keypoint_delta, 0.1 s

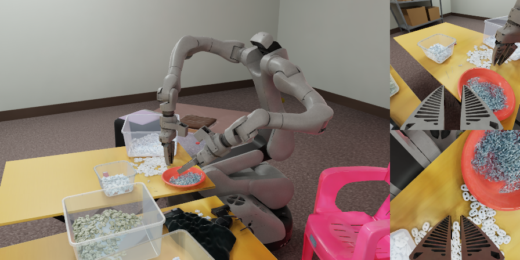R -124 794 1724, 0 100 0, -37 0 -93, 20. L -48 697 1447, -68 65 34, 45 0 89, 39. Camera 822, 0 34 94, 100 0 0

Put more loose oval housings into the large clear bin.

R501509499499500497502500505 L500500500502500504498500496
